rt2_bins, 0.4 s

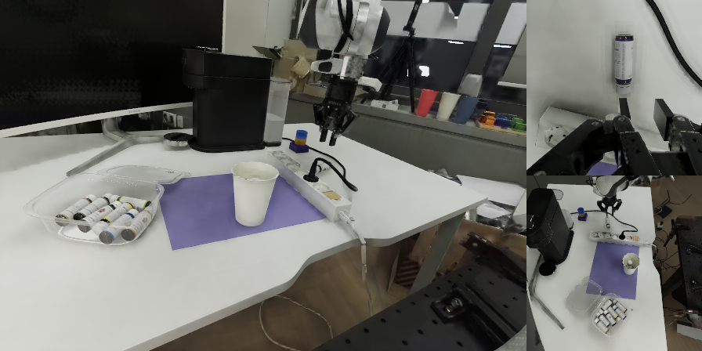R 582 -279 109, 1 3 -100, -97 -22 -1, 30. Camera 44 253 321, 77 -48 -43, -48 -87 11

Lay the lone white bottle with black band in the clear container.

0 130 123 120 127 127 127 168
